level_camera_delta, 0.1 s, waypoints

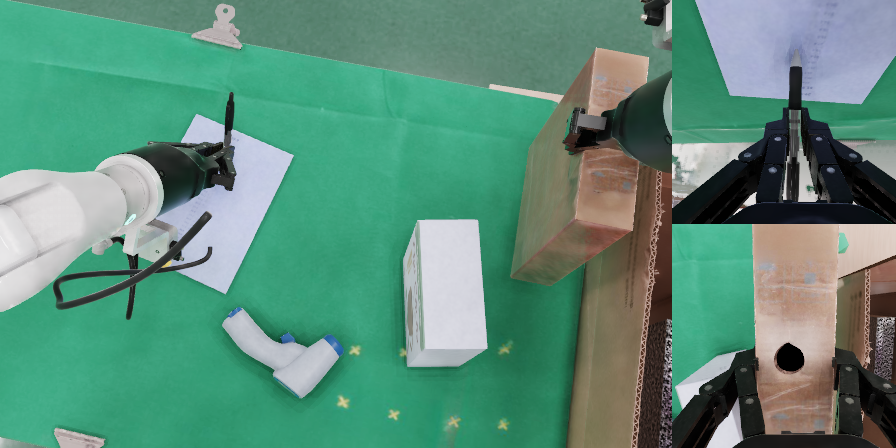R 258 619 271, 6 95 29, 98 0 -21, 48. L -147 835 361, 24 81 53, -93 4 37, 10. Camera 895, 0 95 30, 100 0 0

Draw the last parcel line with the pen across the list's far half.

R502500500500500500454 L527505484498501500490
